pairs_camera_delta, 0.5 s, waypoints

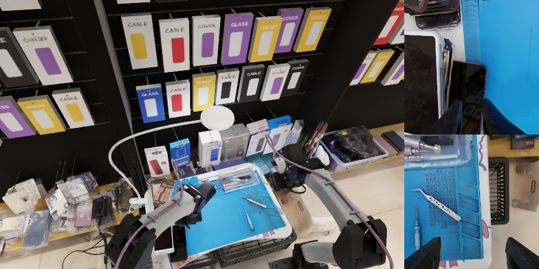R 316 203 944, -8 40 91, 98 -15 15, 54. L -75 341 915, -25 55 79, 95 -1 31, 17. Camera 1000, 0 -68 -74

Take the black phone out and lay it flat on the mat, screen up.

R: grip=-1 | L: position x=+25 y=+41 z=-75 rotation rx=+11.3 ry=+12.1 rz=-6.3 grip=+53
